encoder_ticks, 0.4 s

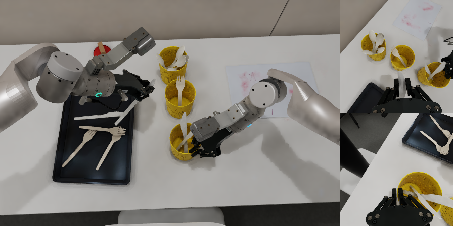R joints 89 44 -116 -89 45 -12 59, 334 -78 102, -33 62 -71, 88 48 1, 5. L joints -95 49 99 -101 -95 45 -3, 481 39 216, 31 -57 -76, -81 -57 10, 15. Camera 149 -10 852, 38 -1 -93, -3 -100 0
3065,2551,724,1037,2562,1909,2714,5,962,2606,3170,900,963,2557,2019,15

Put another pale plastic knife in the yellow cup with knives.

3065,2551,724,1037,2562,1909,2714,0,1033,2668,3126,747,902,2355,2146,0
